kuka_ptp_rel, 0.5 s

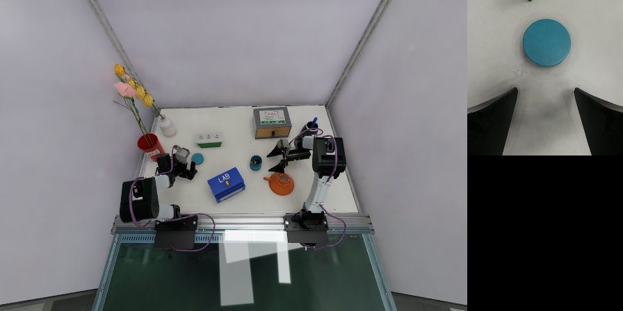R joints -2 117 65 -58 -77 -105, 300 -159 61, -4 98 -21, -99 -2 10, 86. L joints 9 79 18 18 30 22, 292 279 22, 70 -39 -60, -45 -89 6, 86. Camera -170 0 962, 50 3 -87, 0 -100 -3

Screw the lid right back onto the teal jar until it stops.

R: PTP_REL {A1 -0.77, A2 -0.95, A3 0.09, A4 -0.78, A5 6.23, A6 3.53}
R: GRIP(86.6)
L: PTP_REL {A1 1.68, A2 -2.83, A3 -0.91, A4 -6.96, A5 -0.60, A6 0.05}
L: GRIP(86.8)
